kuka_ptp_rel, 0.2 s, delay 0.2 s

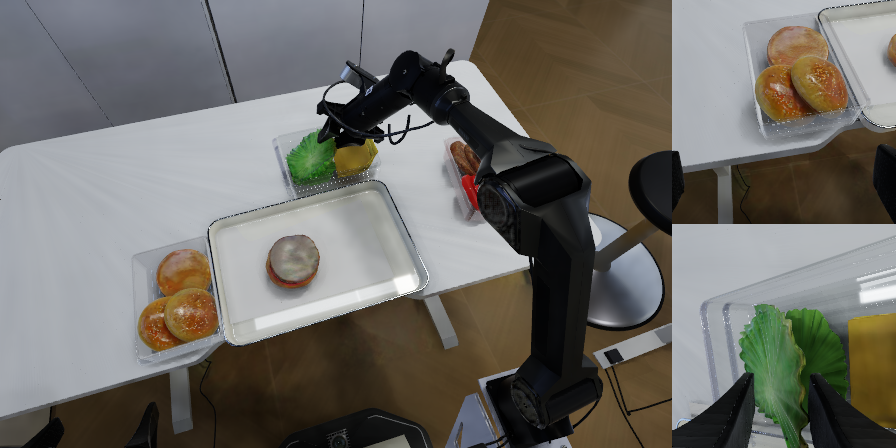R joints 8 125 -110 37 57 7, 514 -101 102, 32 54 -78, -12 -79 -60, 29. L joints -2 0 -28 -4 68 2, 94 266 159, 81 -6 -59, -9 -100 -2, 100. Camera 11 12 639, 50 -12 -86, -24 -97 0

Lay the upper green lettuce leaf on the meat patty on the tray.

R: PTP_REL {A1 -0.02, A2 -0.07, A3 0.27, A4 0.22, A5 -0.22, A6 -0.17}
R: GRIP(11.8)
